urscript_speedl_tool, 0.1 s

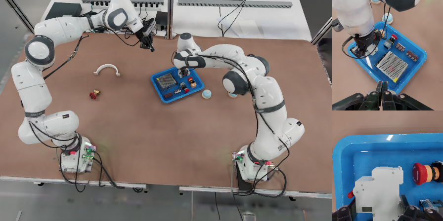R 113 1140 889, -2 100 1, 43 2 -90, 65. L -86 903 886, 46 86 -20, -38 -1 -92, 0. Camera 1182, 0 89 45, 100 0 0

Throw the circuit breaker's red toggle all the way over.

speedl(in_tool([0.001, 0.002, 0.031, 0.01, -0.02, -0.01]), a=5) # right
rq_move(178) # right
speedl(in_tool([0.002, 0.004, 0.006, 0.00, 0.00, 0.00]), a=5) # left
rq_move(255) # left
